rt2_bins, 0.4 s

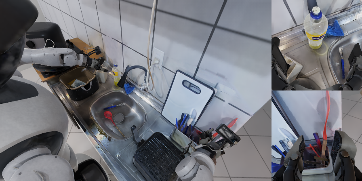R 567 -474 259, 97 3 -23, -2 -97 -23, 49. L 528 334 217, 80 -32 -50, -37 -93 0, 110. Camera 127 -417 809, 48 50 -72, 73 -69 1

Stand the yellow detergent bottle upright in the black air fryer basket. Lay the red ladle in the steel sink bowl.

0 135 119 126 132 128 124 150 128 128 128 128 128 128 23
